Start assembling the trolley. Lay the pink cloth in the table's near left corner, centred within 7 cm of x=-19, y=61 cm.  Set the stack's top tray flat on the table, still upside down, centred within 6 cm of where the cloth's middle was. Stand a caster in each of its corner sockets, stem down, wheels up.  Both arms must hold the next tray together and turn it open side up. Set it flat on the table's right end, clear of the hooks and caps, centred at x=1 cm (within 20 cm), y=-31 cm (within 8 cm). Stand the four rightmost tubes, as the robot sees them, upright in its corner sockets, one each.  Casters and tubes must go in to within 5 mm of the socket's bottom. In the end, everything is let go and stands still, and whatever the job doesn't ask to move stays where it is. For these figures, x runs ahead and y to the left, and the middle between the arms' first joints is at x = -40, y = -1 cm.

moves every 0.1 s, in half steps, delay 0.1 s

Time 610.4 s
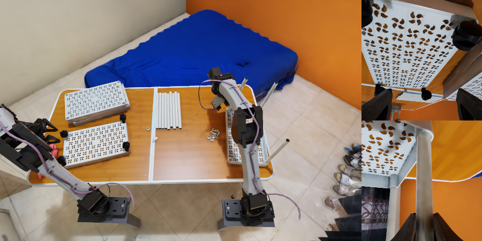C558 R570706413560574529461495592015 L359703352543587524452499587061

R464508500501500474490
R468508503502500482490
R469510505501500490490
R471510505
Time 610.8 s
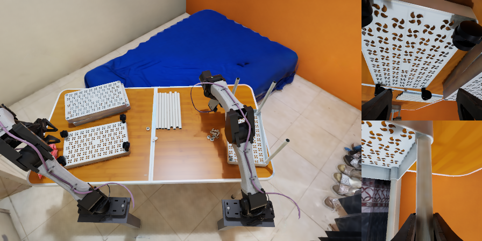C558 R567707414569567529461500592015 L359703352543587524452499587061

R473514507502498498490
R473518507
R473520505
R474524503
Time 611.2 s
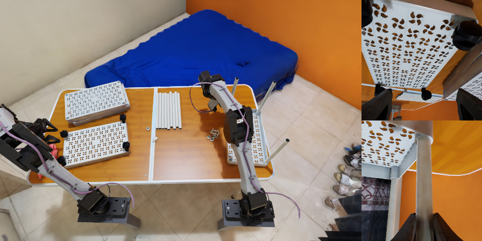C558 R566707414570565528461501592015 L359703352543587524452499587061

R474524503
R474520503
R473512505
R476512504
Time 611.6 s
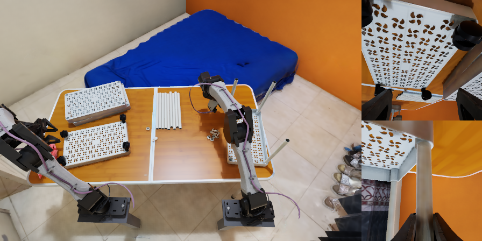C558 R566708414570565528461502592015 L359703352543587524452499587061

R476512504
R478512504
R483512504
R492510503
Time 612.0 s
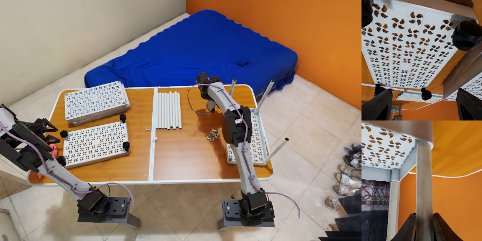C558 R563709414570565530460501592015 L359703352543587524452499587061

R500502504
R500502504
hold
hold
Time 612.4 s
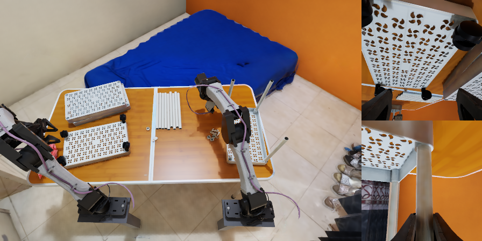C558 R563709414571564530460501592015 L359703352543587524452499587061

hold
hold
hold
hold
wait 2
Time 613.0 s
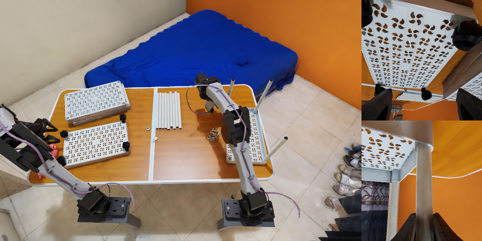C558 R563709415570564531460500592015 L359703352543587524452499587061

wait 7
R500500498498500502525
R500498498498500500525
R498496496500500500520
R498488496
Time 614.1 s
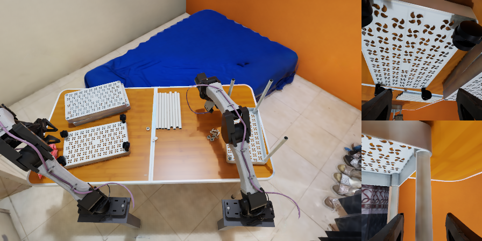C558 R562711415568567530460500592038 L359703352543587524452499587061

R487484487
R474480477
R454476459
R439472444
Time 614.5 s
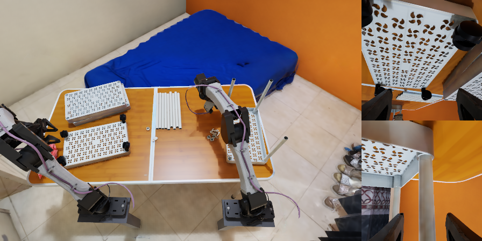C558 R560711413568567529461500592038 L359703352543587524452499587061

R448474456508504501500
R465472472517510508500
R483462494527518515500
R486462503532520517500
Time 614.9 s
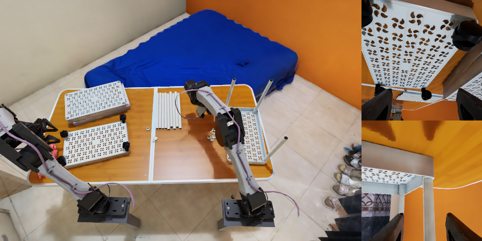C558 R550713408567568529461498592038 L359703352543587524452499587061

R479462508538522524500
R473462513543524529500
R466462517545528533500
R458458518547528535500
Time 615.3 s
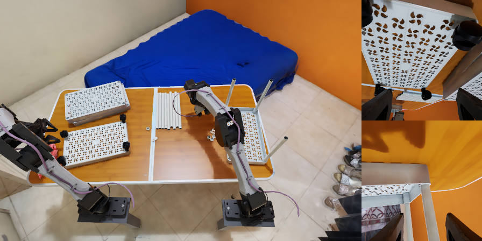C558 R549715408564571530471486595038 L359703352543587524452499587061

R452456519548528537500
R448456521550528537500
R445454523550528539500
R448454521548530539500
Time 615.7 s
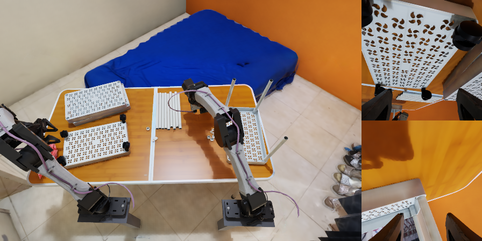C558 R543716410557575534491465593038 L359703352543587524452499587061

R450454519546530541500
R450452521546530541500
R450452521546530543500
R448452521546530545500
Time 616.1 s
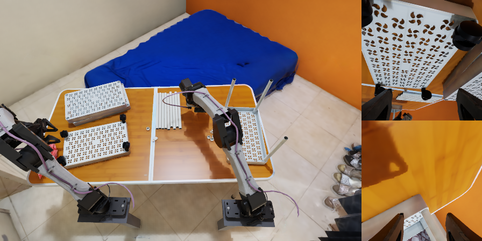C558 R537718412549578538511451586038 L359703352543587524452499587061

R448450521544532545500
R445448523543532547500
R445448525543532547500
R445448525543532549500
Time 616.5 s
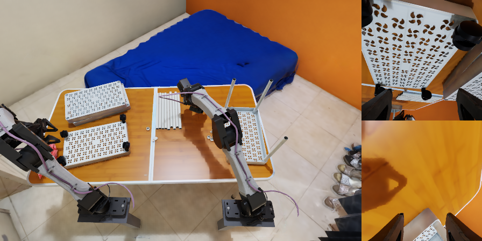C558 R531719413541581542534444575038 L359703352543587524452499587061

R445448525541532548500
R445446525539532550500
R443442526539532550500
R441444526539532552500
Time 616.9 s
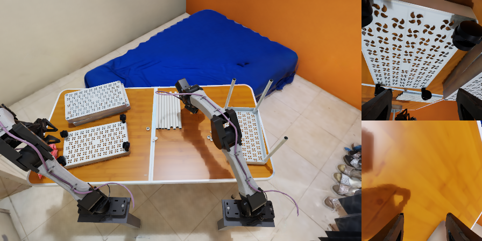C558 R525721415532583547556444561038 L359703352543587524452499587061

R441446524537532552500
R441446524537532552500
R441442526537532554500
R441440528536532556500
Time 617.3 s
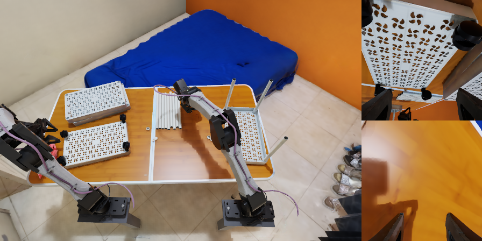C558 R519723416523583551575452546038 L359703352543587524452499587061

R441436528534532556500
R439432530534532558500
R438430532532532558500
R437434530532530558500
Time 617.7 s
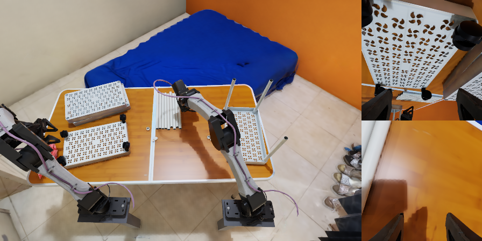C558 R514724418514583554588465531038 L359703352543587524452499587061

R437436530530530557500
R436440532530528559500
R449452527525522547500
R462464520521516534500
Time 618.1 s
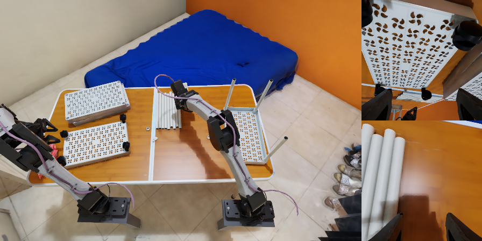C558 R506724421502580560598487514038 L359703352543587524452499587061

R472470515518510522500
R477474512516506516500
R479478510515504512500
R481480508513504509500
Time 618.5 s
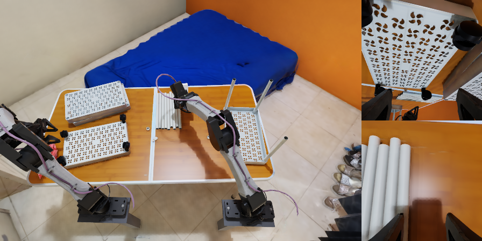C558 R504726421498579561600496508038 L359703352543587524452499587061

R481480510513504509500
R483484508513502509500
R485488507511502507500
R487484507512502505500
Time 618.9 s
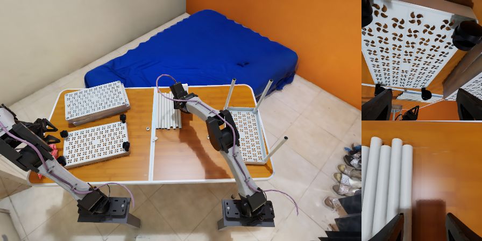C558 R503727421497578562600498507038 L359703352543587524452499587062

R485474511512502505500
R485474511512502505500
R485474509512502505500
R485474511512500503500
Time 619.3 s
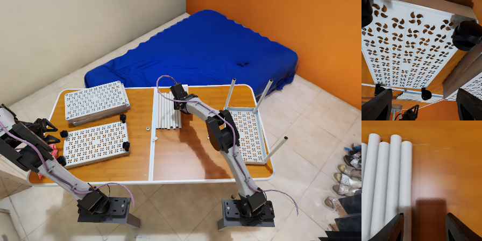C558 R503727421497578562600499507038 L359703352543587524452499587062

R489476509510500503500
R495480508508502501500
R501482506506502501500
R506486505
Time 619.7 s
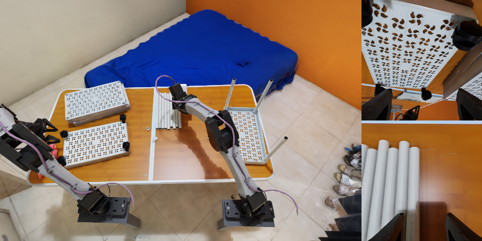C558 R501726422495576565600500507038 L359703352543587524452499587062

R504488502
R504490500
R502488500
R502488500
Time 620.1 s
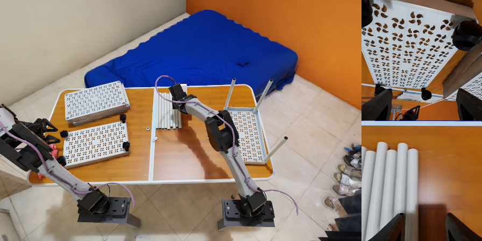C558 R501726422496576565600500507038 L359703352543587524452499587062

R502488500
R500486502
R500486502
R500490502
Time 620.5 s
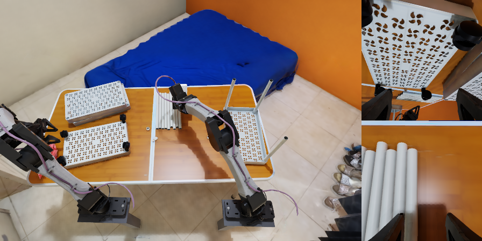C558 R501726422496576565600500507038 L359703352543587524452499587062

R500494502
hold
hold
hold
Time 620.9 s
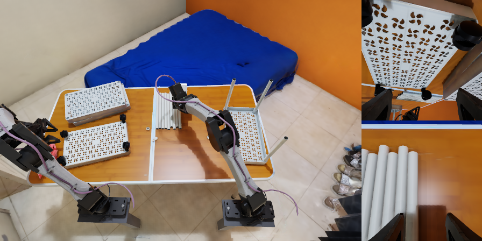C558 R501725422496575566600500507038 L359703352543587524452499587062

R496508504500498500500
R491516507502496500500
R491524507
R493532507
R496542504
R498552500
R500556496494498497500
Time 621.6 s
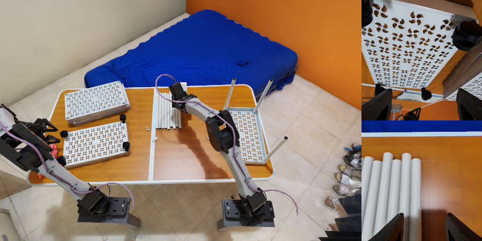C558 R500723424494573568600502507038 L359703352543587524452499587062

R501562494492498495500
R501564494492498495500
R501570492492498495500
R503576492492498495500
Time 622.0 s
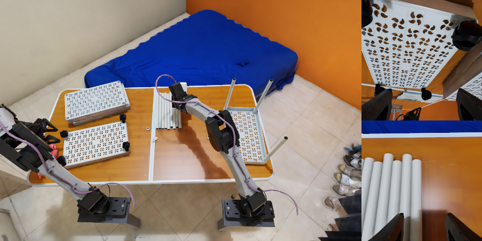C558 R500724424494572569600502507038 L359703352543587524452499587062

R503578490491498493500
R503576488491498493500
R503572490491498493500
R503570490491498493500
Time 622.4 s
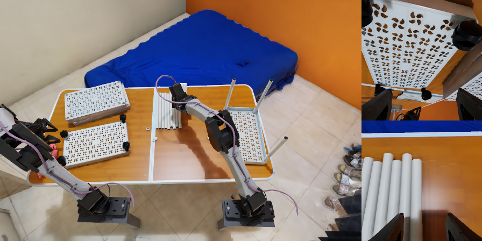C558 R500724424493572569600503507038 L359703352543587524452499587062

R503570490491498493500
R503570490491498493500
R503564490491498493500
R503542490492498495500
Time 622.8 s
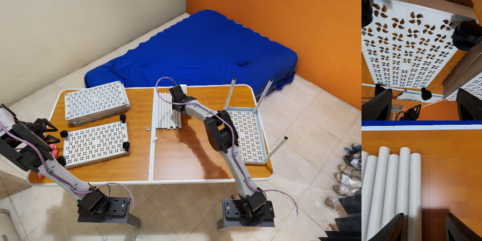C558 R500730424494573568600501507038 L359703352543587524452499587062

R500514496
R500502496
R500502496
R500502496
R500502496
R500502496
R500502496
R500502496
R500502496
hold
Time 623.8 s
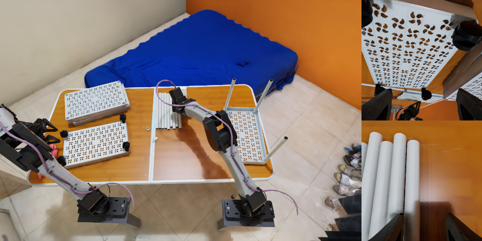C558 R500733423495574567600500507038 L359703352543587524452499587062

hold
hold
R497490506
R495488508
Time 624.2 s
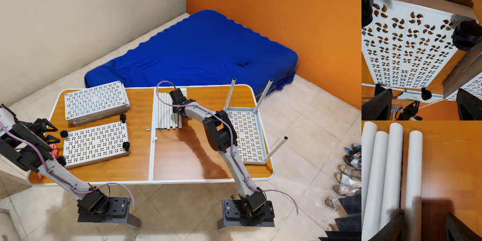C558 R501735422496576565600499508038 L359703352543587524452499587062

R495488508
R495488506
R495488508
R495488506
R499490508
R501492508504500502500
R507498509
R511500509
R515506508
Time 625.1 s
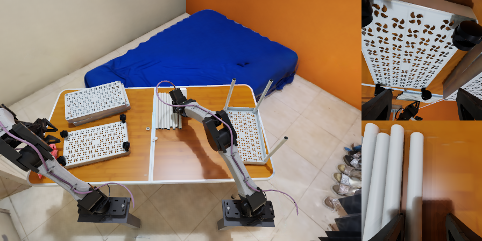C558 R501734422495576565600499508038 L359703352543587524452499587062

R518510504
R516510502
R514502503
R512496503
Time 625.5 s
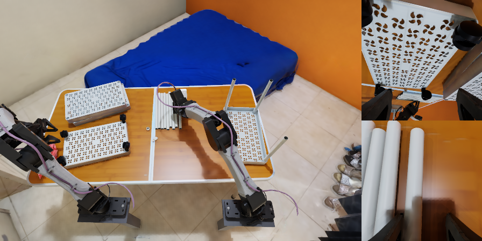C558 R501736422494575565600500509038 L359703352543587524452499587062

R512496503
R512496503
R514496501
R512498499
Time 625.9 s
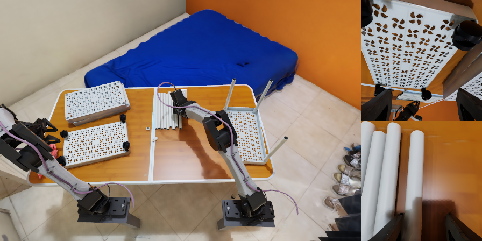C558 R501736423493575566600501509038 L359703352543587524452499587062

R510498499
R508498499
R504498498
R502498496
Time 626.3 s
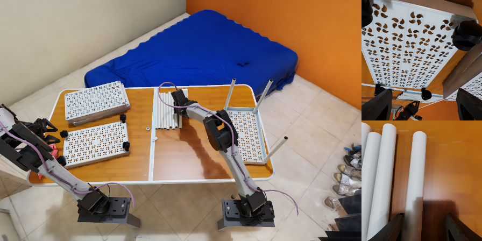C558 R502736423494574566600501509038 L359703352543587524452499587062

R500498496
hold
hold
hold
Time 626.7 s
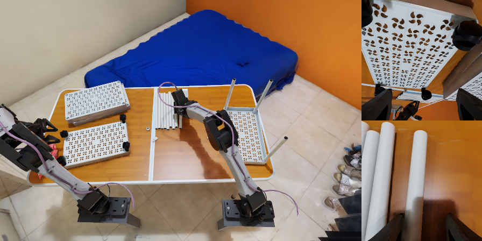C558 R502736423494575566600500509038 L359703352543587524452499587062

hold
R498498500500500500462
R498498500500500500462
R498498502500500500485
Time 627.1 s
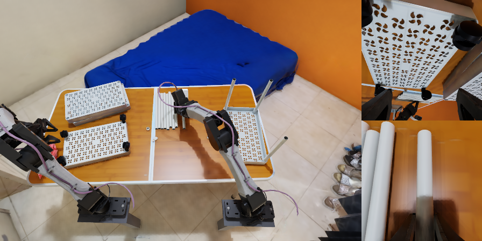C558 R503736422494575566600500508015 L359703352543587524452499587062

R498498502502500500486
R498498502500500500486
R498498502502500500486
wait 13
R507456493497496494490
R512416483493494489490
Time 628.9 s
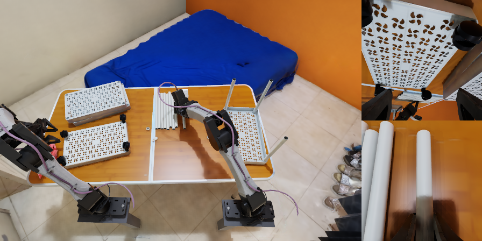C558 R503736422495575566600500508015 L359703352543587524452499587062

R519406476492488483490
R521406476496484481490
R523422476498480480490
R527448471496478476490
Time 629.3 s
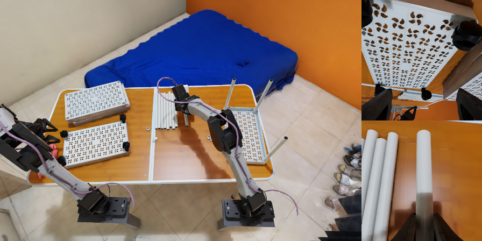C558 R505724420496577564599494513015 L359703352543587524452499587062

R541476452489474467490
R552488439486470460490
R561488430484466456490
R563480430484464456490
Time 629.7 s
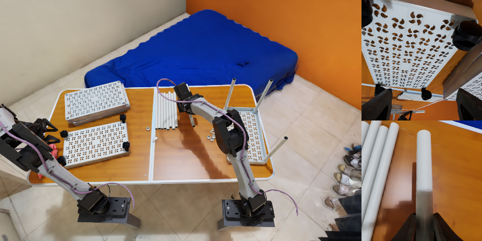C558 R510719413499579561595481526015 L359703352543587524452499587062

R563476432484462456490
R563476432482460458490
R564482428480460458490
R566486426478460458490
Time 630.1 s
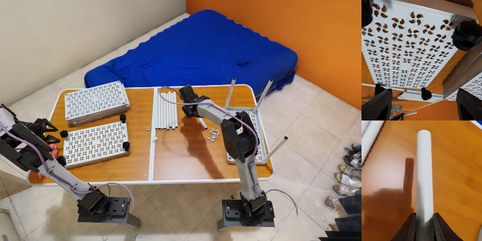C558 R519715402504583556583466544015 L359703352543587524452499587062

R566488424476460457490
R564488424476458457490
R564488422474458459490
R566488420474458459490
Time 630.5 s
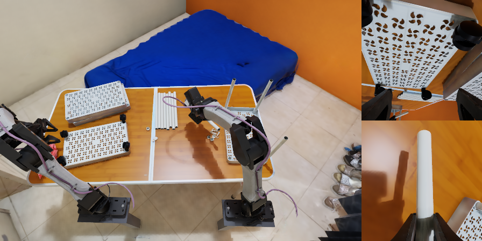C558 R527711393509585551568457559015 L359703352543587524452499587062

R566488420472458461490
R569490419470456461490
R567490416468456461490
R567492414468456461490
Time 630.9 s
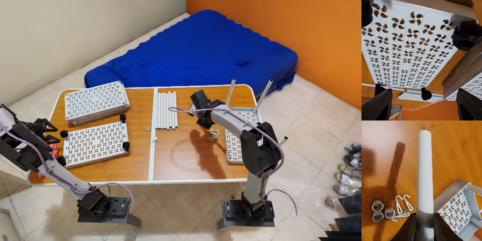C558 R537707382516588545544453577015 L359703352543587524452499587062

R567492412466456462490
R569490413464456462490
R571490411461456464490
R572490409461456464490
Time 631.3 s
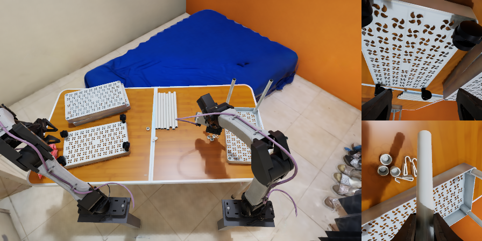C558 R544704372521590539523456587015 L359703352543587524452499587062

R570492407459456466490
R570492407457456465490
R552498429464466474490
R552498425462466474490
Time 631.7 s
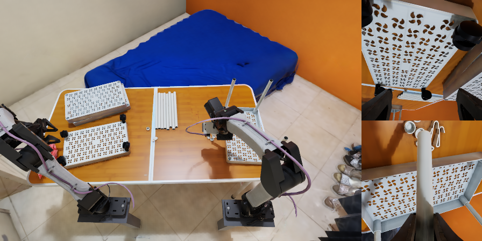C558 R554700361527591532497467595015 L359703352543587524452499587062

R554498421460466476490
R547498430464472478490
R549496431466472480490
R545496436468474481490
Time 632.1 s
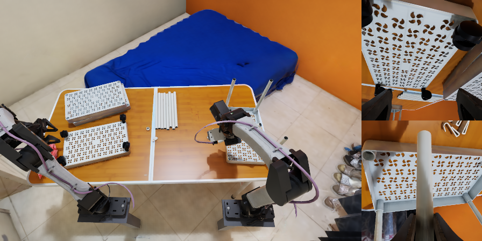C558 R560698354531591527481478596015 L359703352543587524452499587062

R545498436468474483490
R538506444471480485490
R531518451473486487490
R527526456475490489490
